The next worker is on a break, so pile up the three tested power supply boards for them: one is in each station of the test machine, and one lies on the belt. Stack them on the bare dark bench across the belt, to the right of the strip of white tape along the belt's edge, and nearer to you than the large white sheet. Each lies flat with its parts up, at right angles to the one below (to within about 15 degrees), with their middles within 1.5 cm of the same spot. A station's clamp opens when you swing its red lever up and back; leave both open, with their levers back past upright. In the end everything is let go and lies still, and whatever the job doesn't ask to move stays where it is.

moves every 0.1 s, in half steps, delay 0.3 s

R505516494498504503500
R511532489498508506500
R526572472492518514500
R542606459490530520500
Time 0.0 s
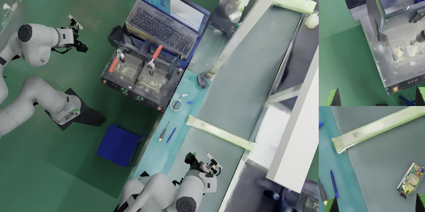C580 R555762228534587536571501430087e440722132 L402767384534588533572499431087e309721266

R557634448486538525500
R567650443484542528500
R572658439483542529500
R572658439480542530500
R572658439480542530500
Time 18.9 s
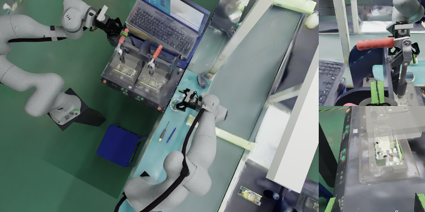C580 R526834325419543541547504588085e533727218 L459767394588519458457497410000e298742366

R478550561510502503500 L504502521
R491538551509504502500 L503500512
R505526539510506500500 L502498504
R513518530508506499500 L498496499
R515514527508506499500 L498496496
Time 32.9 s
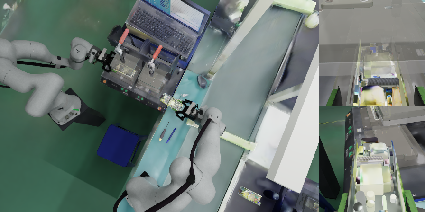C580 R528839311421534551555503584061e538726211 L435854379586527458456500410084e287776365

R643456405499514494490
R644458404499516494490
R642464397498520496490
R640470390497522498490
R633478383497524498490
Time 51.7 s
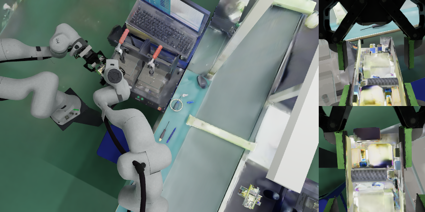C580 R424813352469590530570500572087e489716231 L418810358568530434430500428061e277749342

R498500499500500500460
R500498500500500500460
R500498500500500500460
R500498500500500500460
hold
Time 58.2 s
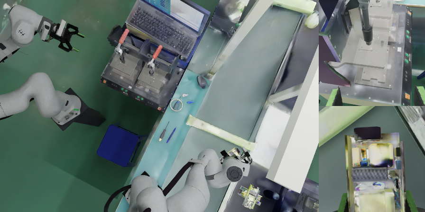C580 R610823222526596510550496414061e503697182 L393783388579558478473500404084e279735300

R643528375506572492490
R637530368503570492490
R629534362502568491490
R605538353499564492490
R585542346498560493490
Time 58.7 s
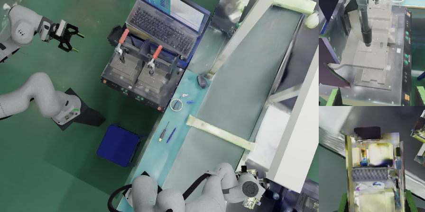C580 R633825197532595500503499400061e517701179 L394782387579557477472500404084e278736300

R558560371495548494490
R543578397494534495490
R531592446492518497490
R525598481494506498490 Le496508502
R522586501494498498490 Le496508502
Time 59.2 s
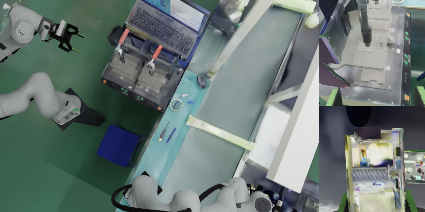C580 R648829170533594489463502407061e528707177 L394782387579557477472500404084e278736300

R519570505495496496490
R519550502495496496490
R517538498494496498490
R515526497494494498490
R514522498494494498490
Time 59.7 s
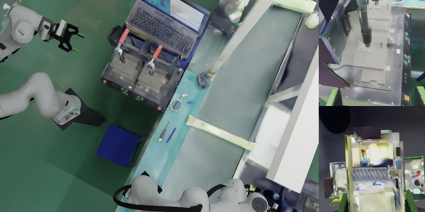C580 R649844164532594485454502411061e538715178 L394782387579557477472500404084e278736301

R512518497495494496490
R511516499495494496490
R510514497494494498490
R510514497494494498490
R510514497494494498490
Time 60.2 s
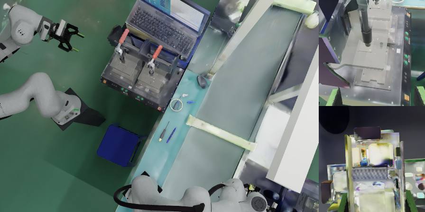C580 R650847164532594485454502411061e540717178 L393782387579557477472500404084e278737301

R510514497494494498490
R508514499494496498490
R507510498
R506506499
hold
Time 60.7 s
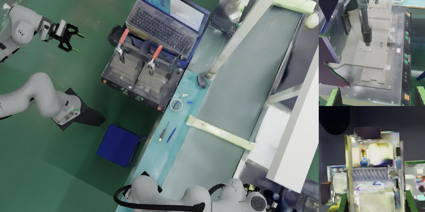C580 R651848164533593485455501411061e540717178 L393782387579557477472500404084e277737301

hold
hold
hold
hold
R497500500500500500522
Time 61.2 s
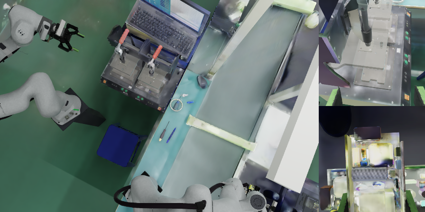C580 R652849163534593483456500410061e542718180 L393782387579557477472500404084e277737301

R497500500500500500522
R497500500500500500522
R494500501502500501513
R492504501
R490504503
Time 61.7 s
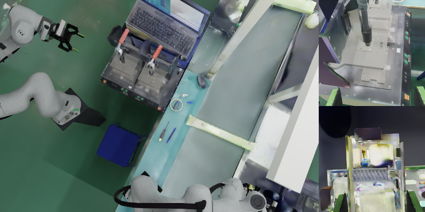C580 R652849163534593483456500410069e542718180 L393782387579557477472500404084e277737301

R490504503
R490504503
R490504503
R492504501
R493502502
R496500502
R497488500
R498478499
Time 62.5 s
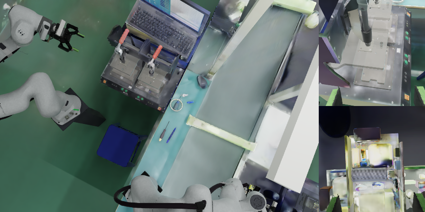C580 R652849163534593483456500410082e542718180 L393782387579557477472500404084e277737301

R498450499
R496426499
R490400503
R484382505
R471368511502498504500
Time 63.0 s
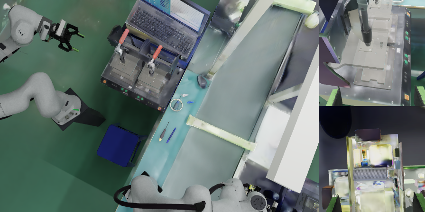C580 R652846163534593484456500410082e540717179 L393782387579557477472500404084e277737301

R461362515502498507500
R458374518502496507500
R460390520504496505500
R468424518504496505500
R475452516505498504500
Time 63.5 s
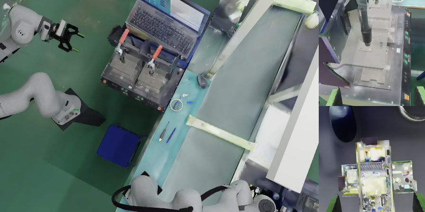C580 R650824164533593483455499411082e529708178 L393782387579557477472500404084e277737301

R486478515
R493494512
R497502513
R499502512
R500502513
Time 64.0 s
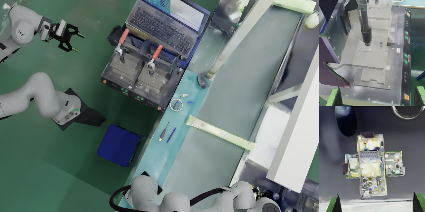C580 R645810165532593483455499411082e518702176 L393782387579557477472500404084e277737301

R500500513
R503500510
R502498504
hold
R504498495
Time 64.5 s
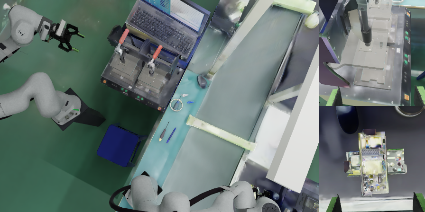C580 R645811166531594485456500410082e518702177 L393782387579557477472500404084e277737301

R504498495
R502498497
R503498500
hold
hold
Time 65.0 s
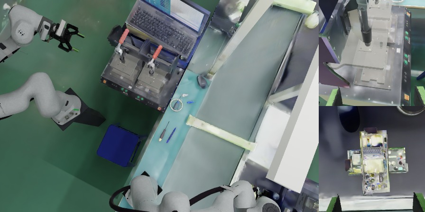C580 R645811167531594485456500410082e518702177 L393782387579557477472500404084e277737301

hold
hold
hold
hold
hold
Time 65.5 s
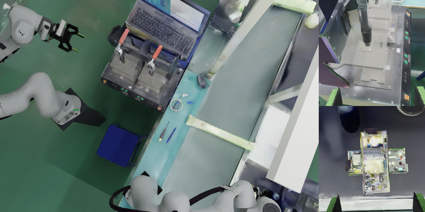C580 R645811167531594485456500410082e518702177 L393782387579557477472500404084e277737301

hold
hold
hold
hold
hold
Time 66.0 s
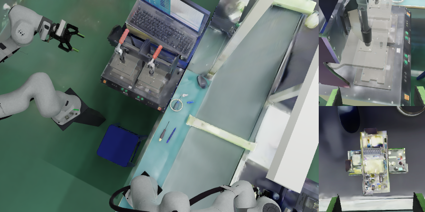C580 R645811167531594485456500410082e518702177 L393782387579557477472500404084e277737301

hold
hold
hold
hold
hold
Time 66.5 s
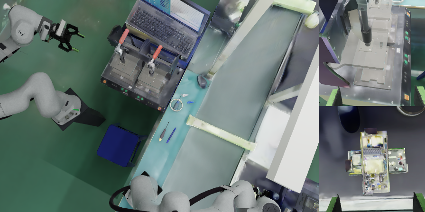C580 R645811167531594485456500410082e518702177 L393782387579557477472500404084e277737301

done
